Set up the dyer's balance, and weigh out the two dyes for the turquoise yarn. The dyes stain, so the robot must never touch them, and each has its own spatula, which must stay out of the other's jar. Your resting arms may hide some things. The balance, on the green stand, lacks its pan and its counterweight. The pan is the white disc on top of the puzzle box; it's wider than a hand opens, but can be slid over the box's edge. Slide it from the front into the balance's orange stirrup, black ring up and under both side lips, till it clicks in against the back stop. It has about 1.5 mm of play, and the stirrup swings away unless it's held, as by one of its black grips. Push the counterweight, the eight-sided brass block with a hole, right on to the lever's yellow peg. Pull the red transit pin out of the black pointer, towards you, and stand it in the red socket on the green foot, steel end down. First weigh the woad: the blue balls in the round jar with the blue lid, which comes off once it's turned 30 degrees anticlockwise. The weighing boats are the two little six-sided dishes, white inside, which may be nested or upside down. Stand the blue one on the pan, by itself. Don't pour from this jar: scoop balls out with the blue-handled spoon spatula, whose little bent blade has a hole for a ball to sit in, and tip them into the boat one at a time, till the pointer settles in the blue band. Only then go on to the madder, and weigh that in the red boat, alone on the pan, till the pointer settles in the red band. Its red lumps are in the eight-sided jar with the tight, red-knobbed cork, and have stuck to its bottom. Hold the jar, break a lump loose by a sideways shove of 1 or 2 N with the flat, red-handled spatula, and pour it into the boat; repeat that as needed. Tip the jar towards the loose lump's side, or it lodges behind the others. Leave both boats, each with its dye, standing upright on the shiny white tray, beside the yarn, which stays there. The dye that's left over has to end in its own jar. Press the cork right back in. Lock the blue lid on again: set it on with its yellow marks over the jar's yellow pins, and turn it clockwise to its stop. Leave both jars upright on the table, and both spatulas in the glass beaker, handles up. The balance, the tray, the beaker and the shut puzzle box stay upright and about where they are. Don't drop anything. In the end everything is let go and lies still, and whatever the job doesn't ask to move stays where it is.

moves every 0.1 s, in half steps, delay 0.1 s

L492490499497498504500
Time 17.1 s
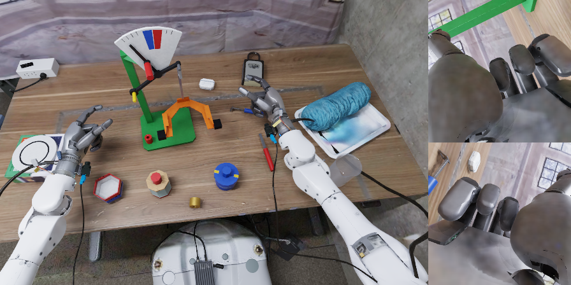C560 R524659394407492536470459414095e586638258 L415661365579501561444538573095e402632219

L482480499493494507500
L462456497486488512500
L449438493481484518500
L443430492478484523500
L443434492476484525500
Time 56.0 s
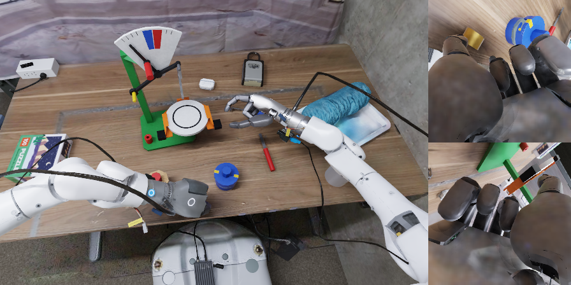C560 R513660364412543480523502403045e599627267 L485681304500590544600500499048e385602249

L501502496
L501502496
L501502496
L501502496
L501502496
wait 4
L502510500
L502520502498500500500
L501532506
L501534508496500499500
L501532506
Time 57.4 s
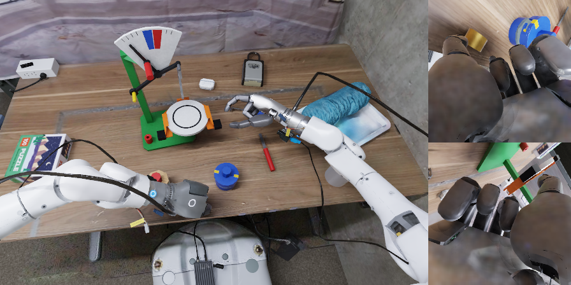C560 R513660364412543480523502403045e599627267 L485685304501590543600500499048e386603249

L499520504
L499516504
L501514506
L499516506
L499516506
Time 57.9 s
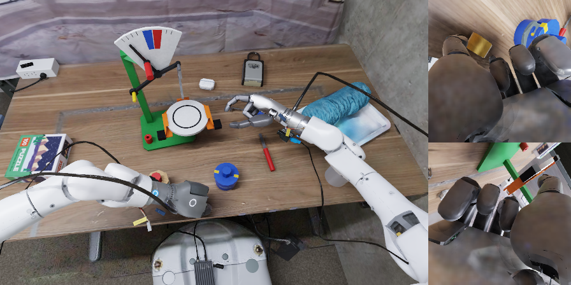C560 R513660364412543480523502403045e599627267 L485689306501591542600499499048e387605250

L499514506
L501512504
L501512504
L501508504500500500460
L500504502500500500460
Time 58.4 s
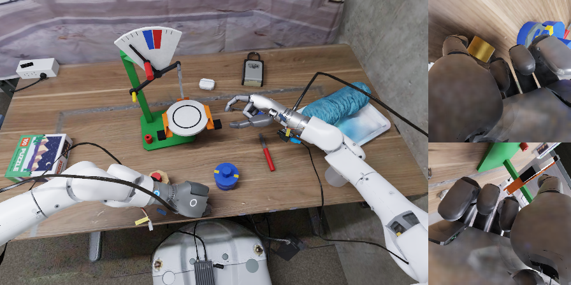C560 R513660364412543480523502403045e599627267 L485692306501591542600499499039e388607250

L500500502500500500473
L500502502500500500474
L500502502500500500474
hold
hold
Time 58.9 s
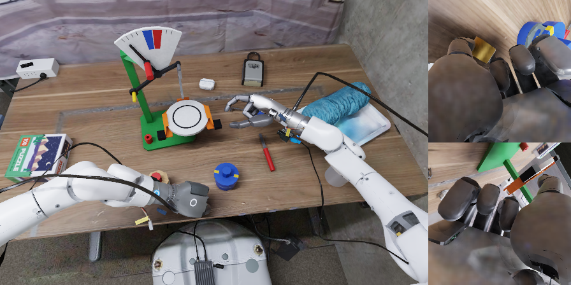C560 R513660364412543480523502403045e599627267 L485692306502591542600499499029e388607251

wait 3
L498492502
L498484502
L495460503
L497438510
L484422528505498497490
L472416542505496493490
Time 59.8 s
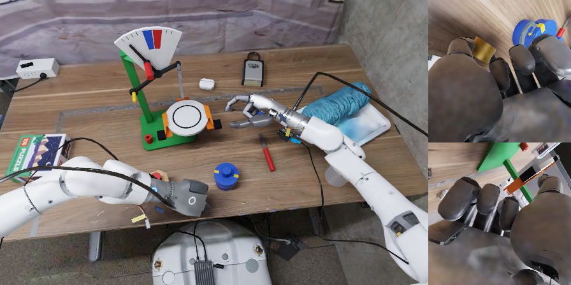C560 R513660364412543480523502403045e599627267 L484686306502592540600499499029e387603251

L455412560505494491490
L446410567506494489490
L439408574506492487490
L439408572504490486490
L441408572501488482490
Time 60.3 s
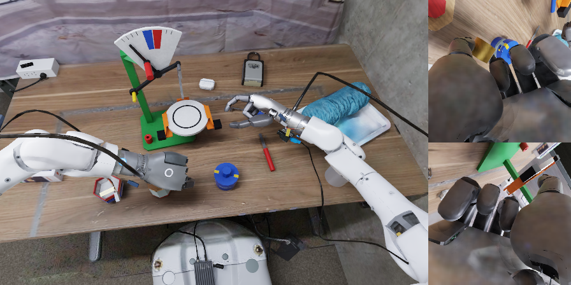C560 R513660364412543480523502403046e599627267 L474666318509591542599489503029e382593249

L441410572501488480490
L439412572499486478490
L440410568499486478490e499488504
L442412568500486474490e501494508
L446412567498488469490
